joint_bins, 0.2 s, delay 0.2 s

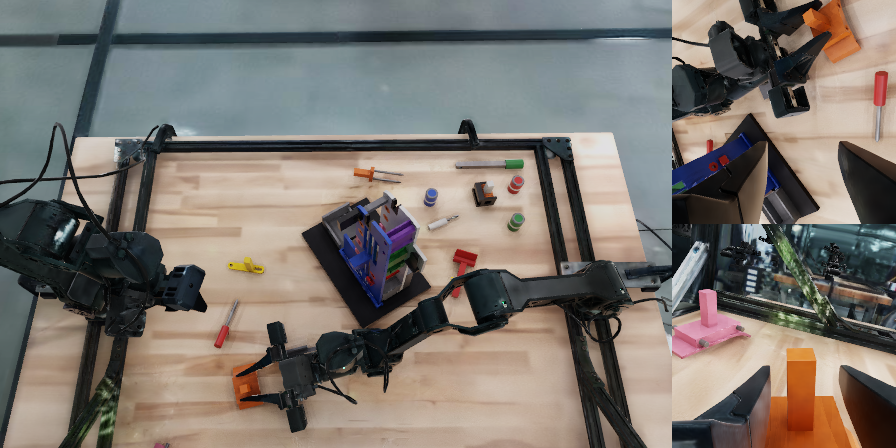R joints 14 155 90 64 -1 -10, -153 180 51, -25 97 -2, 95 25 19, 36. L joints -15 49 52 -58 0 90, -58 242 222, -15 -57 -81, 21 78 -59, 37. Camera -310 11 1041, 43 1 -90, 0 -100 -1

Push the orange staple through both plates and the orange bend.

128 129 130 126 128 128 116 128 128 128 128 128 128 118
